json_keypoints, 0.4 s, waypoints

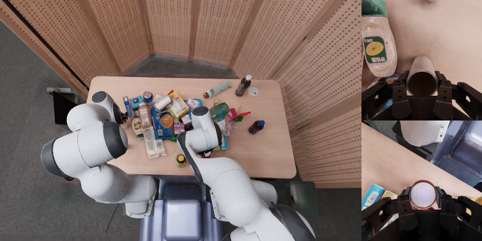R 202 -121 170, -33 -20 -92, -53 85 0, 39. L 397 410 82, 0 0 -100, -29 96 0, 41. Camera 3 18 1154, 36 1 -93, 3 -100 0
{"right": {"points": [241.8, -96.6, 280.0, 217.2, -146.0, 169.5, 186.1, -96.3, 169.7]}, "left": {"points": [396.4, 409.5, 201.8, 388.0, 439.1, 81.8, 406.0, 380.4, 81.8]}}

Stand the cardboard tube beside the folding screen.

{"right": {"points": [241.7, -96.8, 282.0, 207.0, -129.9, 171.6, 196.3, -113.0, 171.6]}, "left": {"points": [395.2, 408.8, 223.1, 392.6, 419.4, 103.1, 398.9, 398.8, 103.1]}}
